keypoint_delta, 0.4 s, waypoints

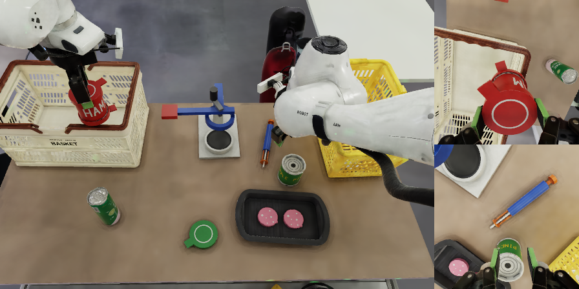R 205 736 534, -5 100 6, 75 0 66, 45. L -304 569 535, -1 100 0, 34 0 -94, 77. Camera 864, 1 82 57, 100 -2 0

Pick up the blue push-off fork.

R499511561526500474454500506 L397495560485500536519501463
